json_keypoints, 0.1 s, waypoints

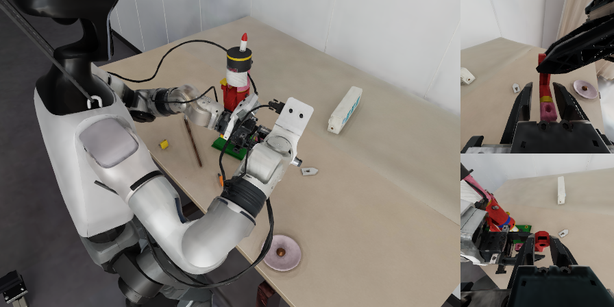R 325 -157 156, 65 58 -50, 53 -81 -25, 22. L 317 -145 120, 53 -80 -29, -83 -56 2, 33. Camera -66 -547 624, 40 61 -69, 83 -56 0
{"right": {"points": [246.6, -226.4, 215.3, 313.6, -140.2, 161.2, 335.7, -174.3, 150.5]}, "left": {"points": [254.1, -49.1, 155.6, 295.4, -159.4, 120.7, 339.4, -129.9, 119.7]}}

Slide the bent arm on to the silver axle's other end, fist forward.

{"right": {"points": [246.8, -227.0, 215.2, 317.0, -145.8, 159.6, 332.4, -169.8, 152.0]}, "left": {"points": [255.9, -53.1, 153.4, 297.8, -162.9, 118.4, 340.3, -134.6, 117.6]}}
